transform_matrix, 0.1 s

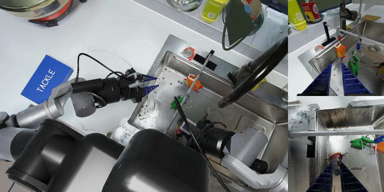R 234 -87 275, 3 53 -85, 100 -5 0, 17. L 339 91 299, 65 -68 -33, -74 -67 -7, 25. Camera 116 23 1203, 17 9 -98, 47 -88 0
right matrix: 0.048 0.998 0.026 0.234 0.848 -0.055 0.528 -0.087 0.528 -0.003 -0.849 0.275; gripper: 0.017
left matrix: 0.174 -0.737 0.653 0.339 -0.288 -0.672 -0.682 0.091 0.942 -0.069 -0.329 0.299; gripper: 0.025

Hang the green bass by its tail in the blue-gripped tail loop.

right matrix: 0.045 0.999 0.025 0.234 0.846 -0.051 0.530 -0.077 0.531 -0.003 -0.848 0.275; gripper: 0.000
left gripper: 0.026
